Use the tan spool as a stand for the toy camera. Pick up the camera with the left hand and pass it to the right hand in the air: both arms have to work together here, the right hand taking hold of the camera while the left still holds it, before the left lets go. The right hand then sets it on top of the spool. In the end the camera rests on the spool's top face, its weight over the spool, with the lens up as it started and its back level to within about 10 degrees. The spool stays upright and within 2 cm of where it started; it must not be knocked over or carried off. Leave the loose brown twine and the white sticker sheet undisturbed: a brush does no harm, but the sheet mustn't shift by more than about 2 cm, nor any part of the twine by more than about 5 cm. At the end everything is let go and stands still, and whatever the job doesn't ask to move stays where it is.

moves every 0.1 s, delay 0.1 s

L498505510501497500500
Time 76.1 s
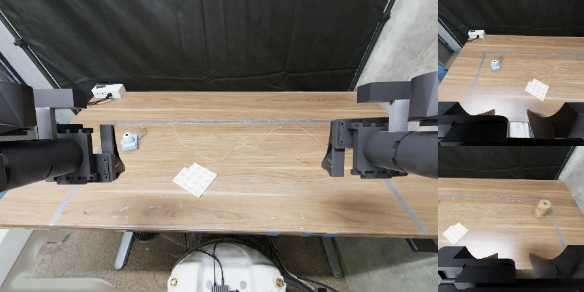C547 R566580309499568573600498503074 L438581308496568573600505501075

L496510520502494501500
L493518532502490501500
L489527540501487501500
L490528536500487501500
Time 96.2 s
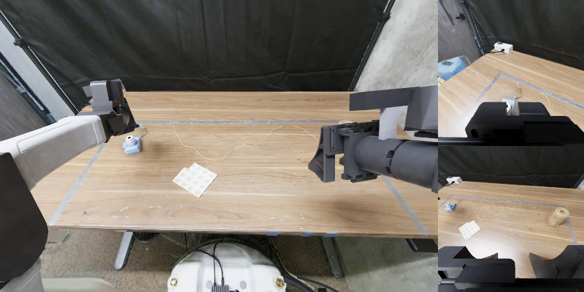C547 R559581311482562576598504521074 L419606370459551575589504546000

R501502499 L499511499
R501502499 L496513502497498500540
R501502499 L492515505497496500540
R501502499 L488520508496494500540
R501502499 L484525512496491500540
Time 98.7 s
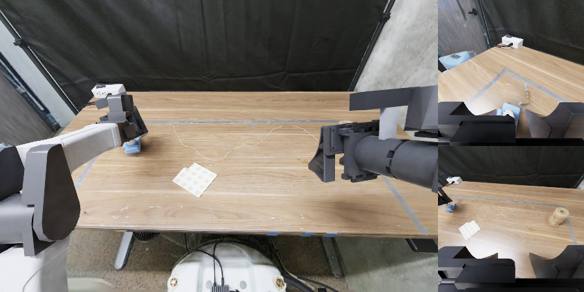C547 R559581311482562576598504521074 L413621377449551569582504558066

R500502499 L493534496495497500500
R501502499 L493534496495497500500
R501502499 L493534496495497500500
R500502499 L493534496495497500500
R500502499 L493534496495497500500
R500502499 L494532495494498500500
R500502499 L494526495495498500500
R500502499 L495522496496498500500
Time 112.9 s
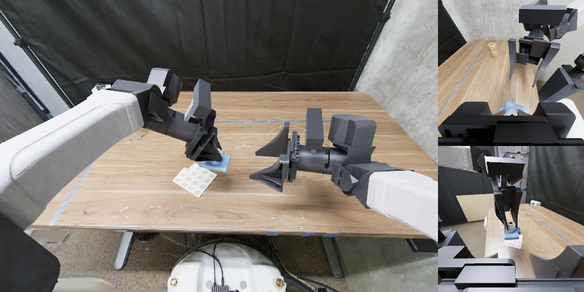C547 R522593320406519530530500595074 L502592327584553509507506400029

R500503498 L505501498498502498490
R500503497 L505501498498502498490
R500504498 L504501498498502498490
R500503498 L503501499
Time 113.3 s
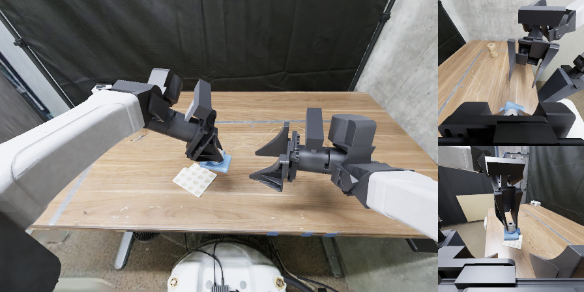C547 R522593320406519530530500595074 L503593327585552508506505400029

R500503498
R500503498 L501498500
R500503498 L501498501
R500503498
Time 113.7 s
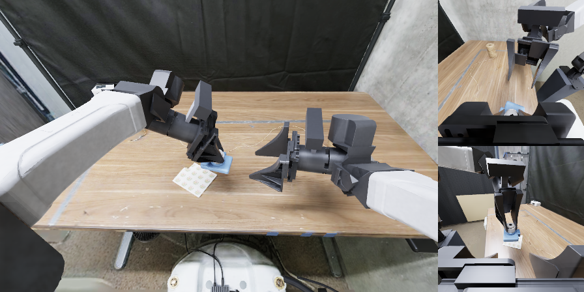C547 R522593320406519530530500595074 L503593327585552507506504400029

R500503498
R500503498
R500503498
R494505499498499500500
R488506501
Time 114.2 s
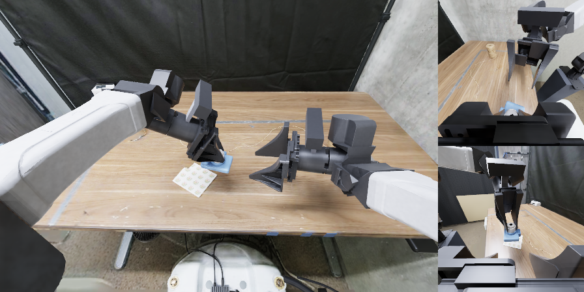C547 R521593319406519529530500595074 L503593327585552507505504400029

R479507504499497501500
R475505508
R483502509
R485498512503501500500
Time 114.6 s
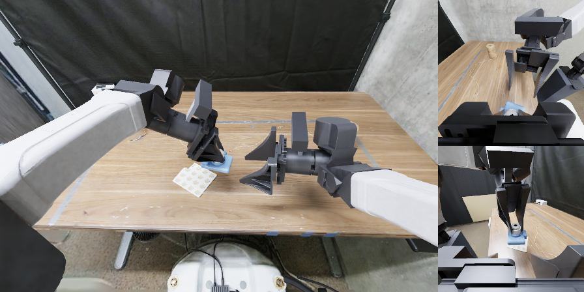C547 R514596318405519523524505597074 L503593327585552507505504400029

R487495515504502500500
R486496516504502500500
R490495515504503500500
R492492515504504500500
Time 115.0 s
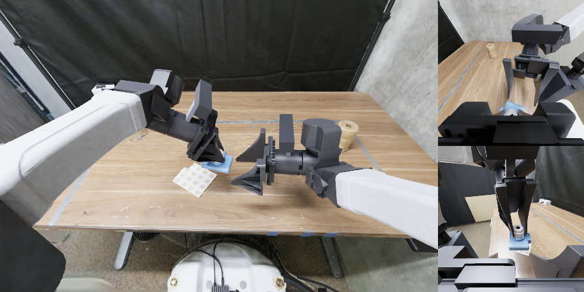C547 R509598319404518520522506597074 L503593327585552507505504400029

R494491516504504499500
R493492516504504499500
R492493515504504499500
R494494512503504499500
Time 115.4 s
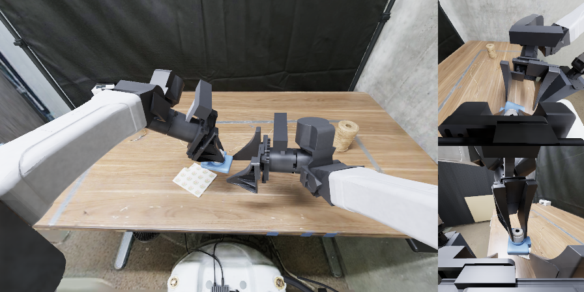C547 R507598320404518521522505597074 L503593327585552507505504400029

R495494513503504500500
R494494513503503500500
R494494513503503500500
R496493512504503499500
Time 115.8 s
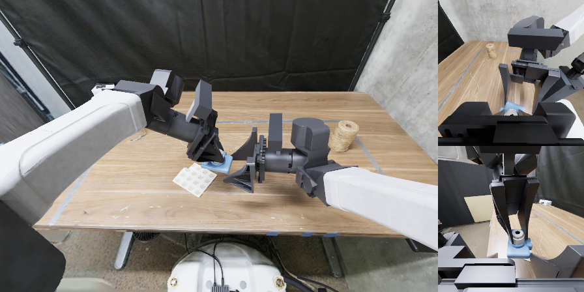C547 R505599320404518521522505597074 L503593327585552507505504400029

R499492512504504499500
R500491511504504499500
R501491511504504500500
R500491511504503500500
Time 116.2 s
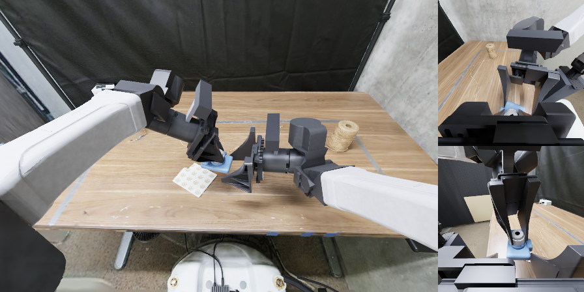C547 R504599321404519521522505597074 L503593327585552507505504400029

R500491510504503500500
R501492510503503499500
R501493510503503499500
R501493510503503499500
R501493509503503499500
R501493509503503499500
R501493509503503499500
R501493509503503499500
R501493509503503499500
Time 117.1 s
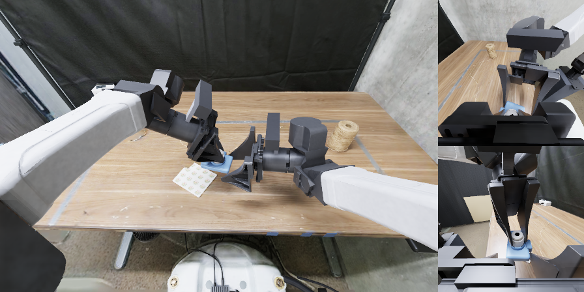C547 R504598321404518522523504597074 L503593327585552507505504400029

R501494508502503499500
R501497505
R500500502
hold
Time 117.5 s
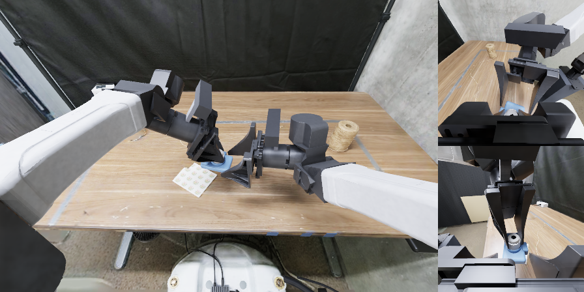C547 R504597323405518524525502597074 L503593327585552507505504400029

hold
hold
R500500500500500500460
R500500499500500500460
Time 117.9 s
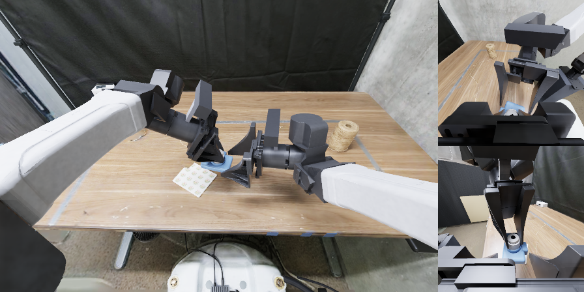C547 R504597324405518525525502597067 L503593327585552507505504400029

R500500499500500500460
R501501500500500500460
R501500500500500500460
R501500500500500500460
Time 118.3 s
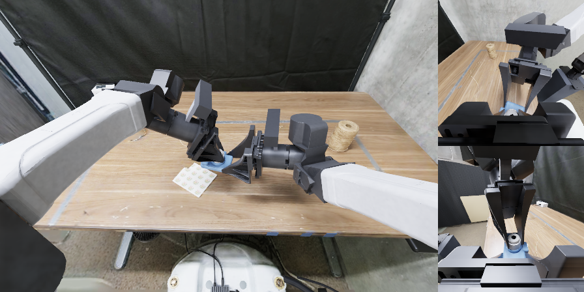C547 R504597324405518524525502597049 L503593327585552507506504400029

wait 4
L500500499500500500531
L500500499500500500531
L500500500500500500530
L499500500500500500509
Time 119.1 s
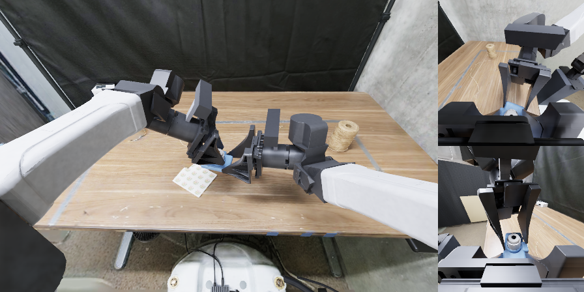C547 R504597324405518524525502597049 L504593327586551507505504400056

hold
hold
hold
L498501501
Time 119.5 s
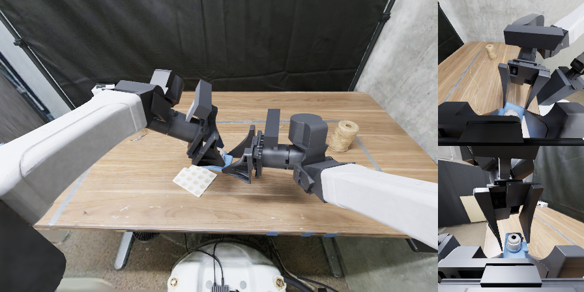C547 R504597324405518524525502597049 L504592327586551506505504400060

L491488500503497500500
L483476500506496500500
R510499501500501500490 L474466500508493499500
R520497502 L465457499510491499500
R522496502500502500490 L465460497509491499500
R532493504501505500490 L467469495506491500500
R537489504502507500490 L470481493503492500500
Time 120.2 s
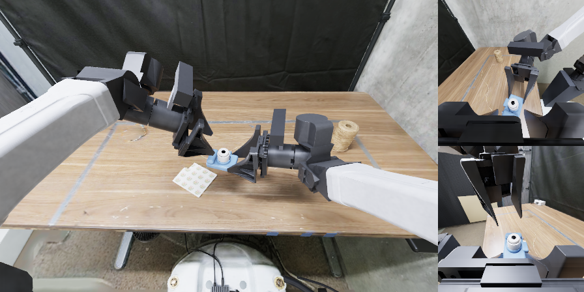C547 R510598326406520528529503596049 L495579328586547518512515402060

R537486503503508501490 L472489493501493501500
R540484503503509501490 L473491494501493501500
R540485503503509501490 L475490493501493501500
R542486504502510500490 L477489491501493501500
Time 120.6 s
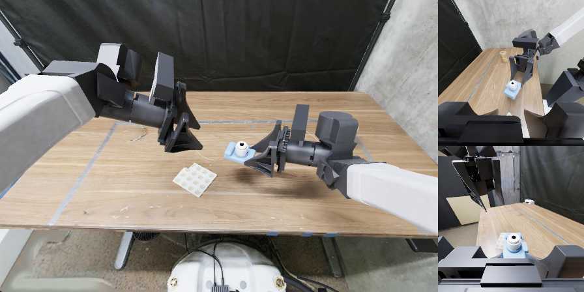C547 R523595330410519539540502591049 L488577329585547524518517403060

R529490499501506500490 L482491491501495501500
R529490500501507500490 L487494492500496501500
R531489502502507500490 L491497492499497501500
R539487506503510500490 L492499492
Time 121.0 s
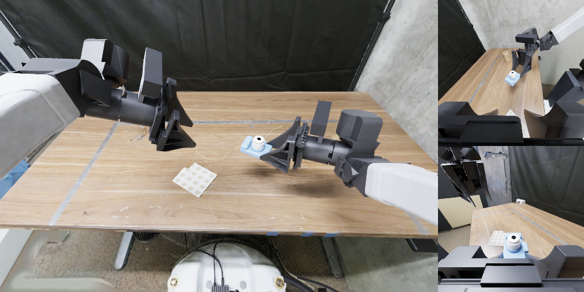C547 R533595333414520547549503587049 L486575329585546527520518404060

R531487504503508500490 L492499492
R530485506504508500490 L492499492
R532484509504508500490 L492499492
R539482513504511499490 L492499492
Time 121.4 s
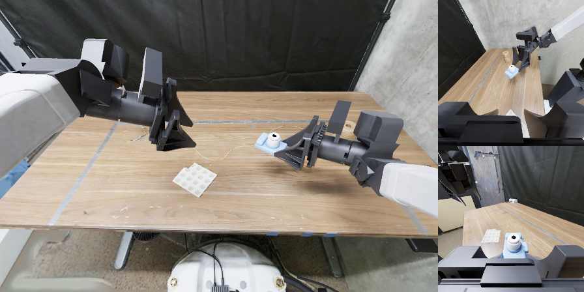C547 R542595335419520554556503583049 L486575328585546527520518404060

R532482511504509499490 L493498494
R532484513504509499490 L495498495
R534488514503510500490 L497500497
R542490518502513500490 L498503497
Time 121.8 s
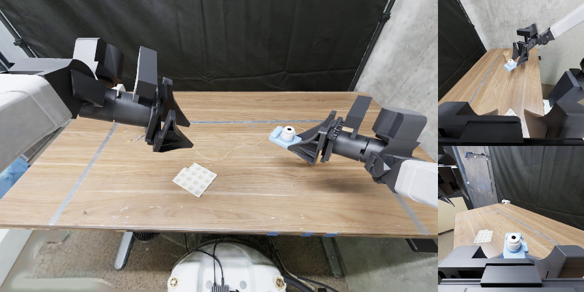C547 R552592339424519562563500578049 L484574327584546528521519404060

R535493515502511500490 L498504498
R535497517501511500490 L498504498
R536498518501511500490 L498504498
R544497522501513500490 L498504498
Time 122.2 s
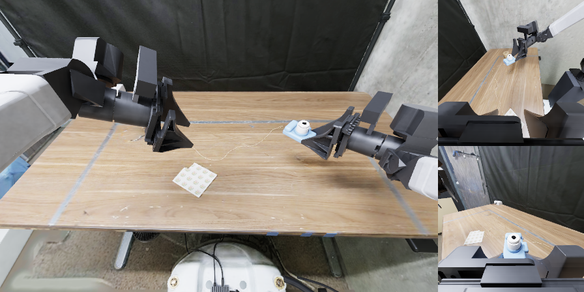C547 R564591343431519570571499570049 L484574327584546528521519404060

R536496518502512500490 L498504498
R536496518502512500490 L498504498
R537497519502512500490 L498503498
R545496523503514499490 L498502499
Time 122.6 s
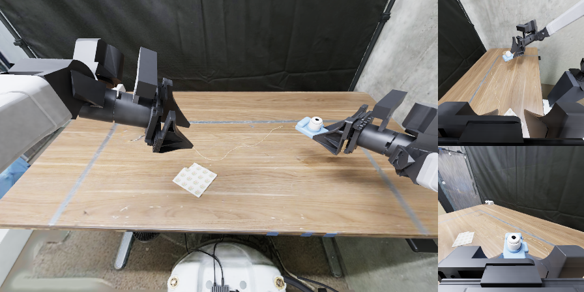C547 R573591347438519576577500563049 L484574327584546528521518404060

R538495518503512499490 L498501499
R539495518504512499490
R540495520504512499490
R546497524504514499490
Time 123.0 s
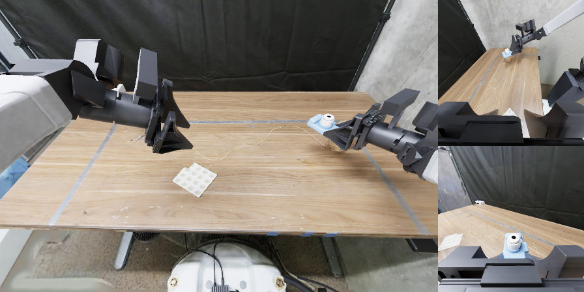C547 R583592351446520582584500555049 L484574327584546527521518404060

R538496518504512499490
R539497517504512499490
R540498518504512499490
R544498521505513499490
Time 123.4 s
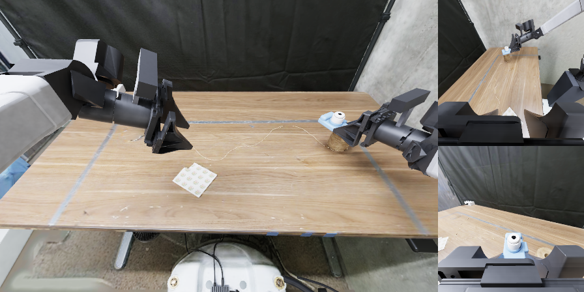C547 R594594356455520587589499546049 L484575327584547528522518404060

R536497516504511499490
R532498513504510499490
R528496513504509499490
R528496513505509499490
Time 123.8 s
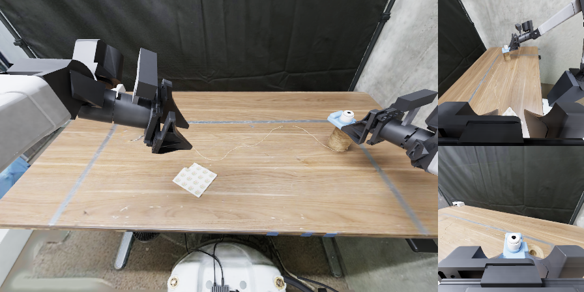C547 R603596360464520591593499537049 L484575327584547528522518404060

R528497512505509499490
R524497509504508499490
R522496509504506499490
R519494508504504499490
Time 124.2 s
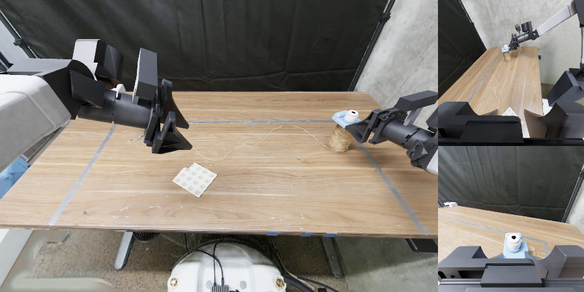C547 R608598362468520593595499533049 L484575327584547528522518404060

R519494508504504499490
R519496507504503499490
R518498507504503499490
R516498506503503500490
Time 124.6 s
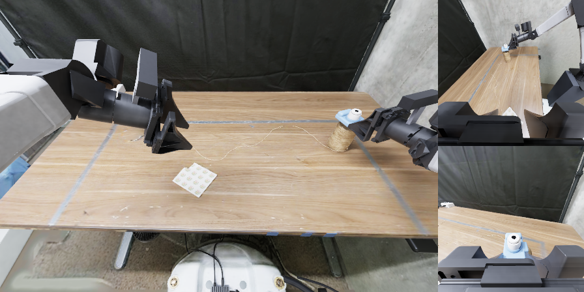C547 R611597363470520593595498531049 L484575327584547528522518404060

R512497505503502499490
R510494504504502499490
R509493504504502499490
R508494503504502499490
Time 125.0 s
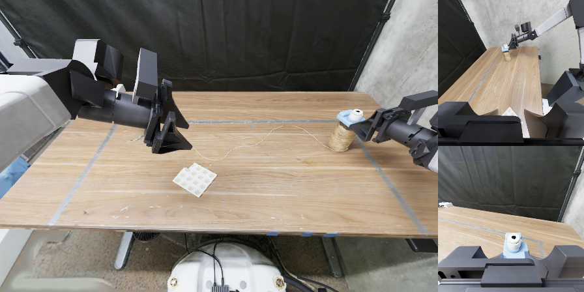C547 R612598364471520594595498530049 L484575327584547528522518404060

R508494503504502499490
R508494503503502499490
R508495503503502500490
R508494503503502499490
R508495503503502499490
R508495503503502500490
R508494503503502500490
R508495503503502499490
R508495503503502499490
R508494503503502499490
R508495503503502500490
R508494503503502500490
R508495503503502499490
R508495503503502499490
R508494503503502499490
R508494503503502499490
R508495503503502500490
R508495503503502500490
R508494503503502499490
R508495503503502499490
R508495503503502499490
R508497503503502500490
R508500504
R508504504502501500490
R508508504501501501490
R507509504
R507507504501501501490
R507504503
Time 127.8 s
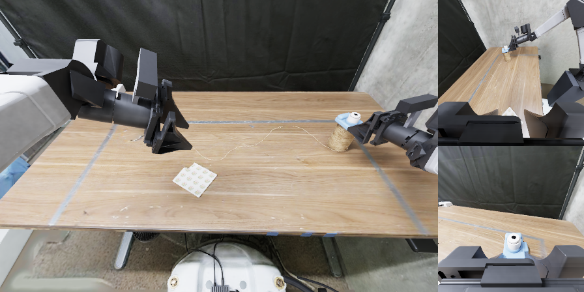C547 R612602364470521593595500530049 L484575327584547528522518404060

R507503503502501500490
R507504503502501501490
R507503503
R506503503
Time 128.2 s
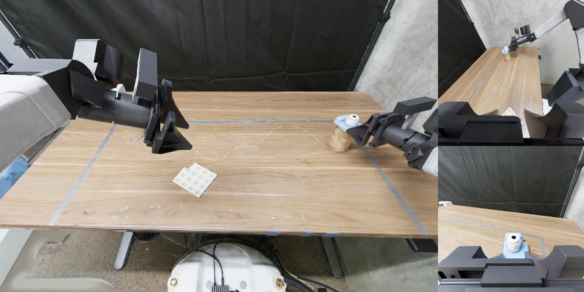C547 R612604364470522593595501530049 L484575327584547528522518404060

R506504502501501501490
R506504502
R506504502
R506503502
R506503502
R506503502
R506503502
R506503502
R506503502
R506503501
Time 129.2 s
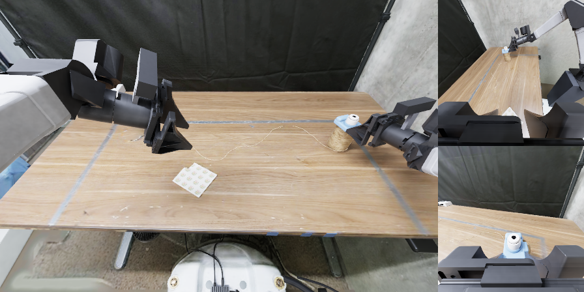C547 R613604364470522593595500530049 L484575327584547528522518404060

R505503501
R505503500
R505503500
R505503500
R505503500
R505503500
R504503500
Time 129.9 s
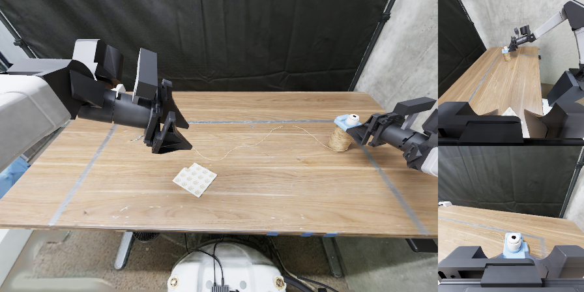C547 R613604365470521593595500530049 L484575327584547528522518404060

R503503500
R501503500
R501502499
R500502499
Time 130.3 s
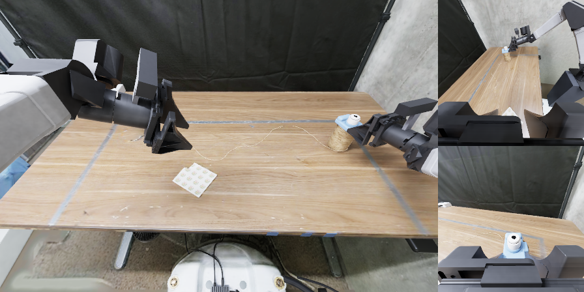C547 R614604365471520593595501530049 L484575327584547528522518404060

R500502499
R500502499
R500502499
R500502499
R500502499
R500502499499501500526
R500502499499501500526
R500502499499501500525
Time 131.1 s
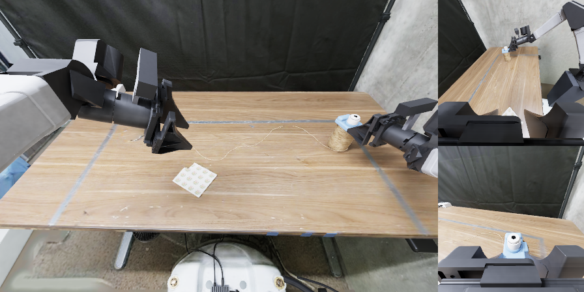C547 R614604365471520594595501530069 L484575327584547528522518404060

R500502500499500500505
R499502500
R499502500
hold
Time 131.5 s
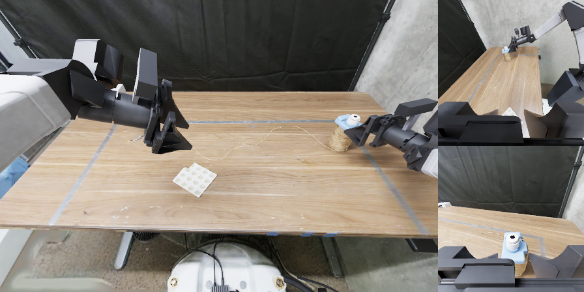C547 R614605365471520593596501530074 L484575327584547528522518404060

R502497492499502500500
R504495484499503500500
R507488472499505500500
R507480466500506500500
R506467473503505498500
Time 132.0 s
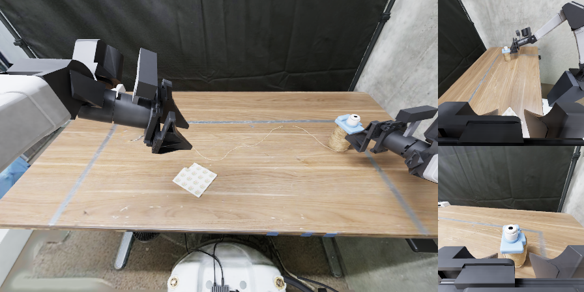C547 R616609360473524593596505527074 L484575327584547528522518404060

R505454476506504495500
R503453474506504495500
R501459472505504496500
R502464474505504496500
